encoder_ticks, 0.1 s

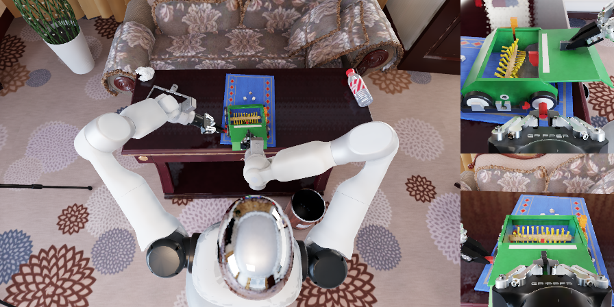R joints -124 -69 84 125 136 27 67, 518 -7 81, 84 10 -54, 12 -99 0, 8. L joints 123 56 -52 -81 -92 -15 48, 555 108 33, 10 -74 -67, -99 -13 -1, 14. Camera -84 43 1054, 46 2 -89, 6 -100 1
634,1265,3004,3473,3596,2351,2806,8,3448,2689,1451,1131,1004,1882,2599,14

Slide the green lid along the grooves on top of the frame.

632,1264,3002,3469,3595,2350,2804,4,3448,2689,1451,1131,1004,1882,2599,0
